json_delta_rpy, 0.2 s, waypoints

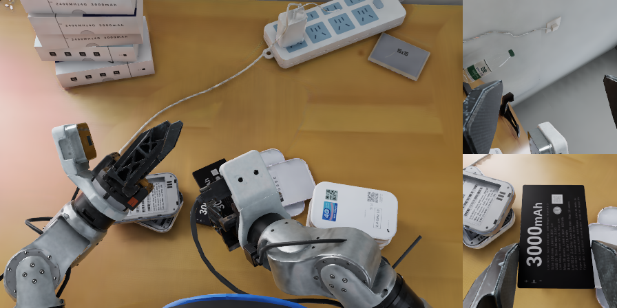R 296 24 62, 62 44 -65, 52 -85 -9, 48. L 326 88 191, 64 -66 40, -52 2 86, 66. Camera 42 8 739, 42 2 -91, 4 -100 0

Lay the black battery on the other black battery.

{"right": {"position": {"x": 4.4, "y": -0.8, "z": -3.9}, "rotation": {"roll": -2.9, "pitch": -0.6, "yaw": -1.0}, "grip": 0.41}, "left": {"position": {"x": 0.1, "y": 5.1, "z": -0.2}, "rotation": {"roll": 0.2, "pitch": -0.1, "yaw": 0.8}}}
